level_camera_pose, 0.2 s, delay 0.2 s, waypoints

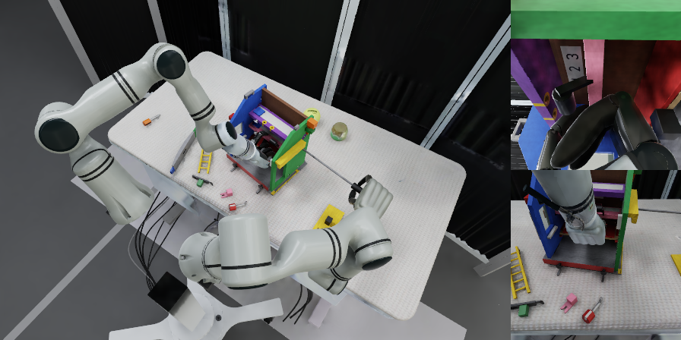R 302 847 496, -33 55 77, 61 -50 62, 18, tips -15 99 106, -32 116 132, -29 87 77, -41 86 60, -60 81 54. L 40 844 698, 25 -3 97, 2 100 3, 11, tips 14 97 105, 40 108 134, 36 84 80, 48 85 63, 64 81 53. Camera 976, 0 83 55, 100 0 0
R575712374467555577561450562018t500500500i500500500m500500500r500500500l500500500 L510711424525497597502600503011t500500500i500500500m500500500r500500500l500500500

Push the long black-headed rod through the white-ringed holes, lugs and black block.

R573712376467555577561450562000 L510711424524497597502600503000
